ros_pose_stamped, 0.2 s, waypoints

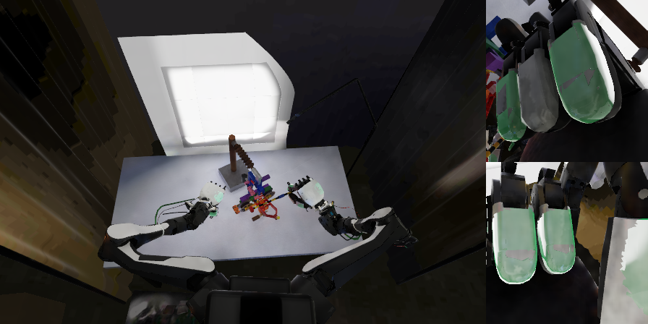R 391 -142 219, 3 92 -40, -62 -30 -73, 7, tips 45 93 70, 49 60 74, 24 79 11, 36 79 -5, 51 78 -21. L 352 175 170, 9 -36 -93, 95 -26 19, 49, tips 19 -113 69, 21 -37 73, 16 -78 7, 32 -76 -5, 50 -74 -17. Camera -192 45 1306, 56 2 -83, 3 -100 0
right_pose: {position: {x: 0.3914, y: -0.1421, z: 0.2195}, orientation: {x: -0.789, y: 0.280, z: 0.167, w: 0.520}}
right_gripper: {position: 0.0069}
right_thumb: {thumb_x: 0.0451, thumb_y: 0.0933, thumb_z: 0.0705}
right_index: {index_x: 0.0486, index_y: 0.0601, index_z: 0.0742}
right_middle: {middle_x: 0.0243, middle_y: 0.0789, middle_z: 0.0107}
right_ring: {ring_x: 0.0361, ring_y: 0.0791, ring_z: -0.0055}
right_little: {little_x: 0.0508, little_y: 0.0777, little_z: -0.0207}
left_pose: {position: {x: 0.3518, y: 0.1751, z: 0.1702}, orientation: {x: 0.790, y: 0.583, z: -0.073, w: 0.176}}
left_gripper: {position: 0.0489}
left_thumb: {thumb_x: 0.0192, thumb_y: -0.1133, thumb_z: 0.0694}
left_index: {index_x: 0.0210, index_y: -0.0367, index_z: 0.0728}
left_middle: {middle_x: 0.0159, middle_y: -0.0776, middle_z: 0.0071}
left_ring: {ring_x: 0.0324, ring_y: -0.0764, ring_z: -0.0052}
left_little: {little_x: 0.0495, little_y: -0.0743, little_z: -0.0175}

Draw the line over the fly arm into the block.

right_pose: {position: {x: 0.3778, y: -0.1166, z: 0.2141}, orientation: {x: -0.790, y: 0.270, z: 0.174, w: 0.522}}
right_gripper: {position: 0.0000}
left_gripper: {position: 0.0549}
left_thumb: {thumb_x: 0.0193, thumb_y: -0.1131, thumb_z: 0.0694}
left_index: {index_x: 0.0211, index_y: -0.0376, index_z: 0.0727}
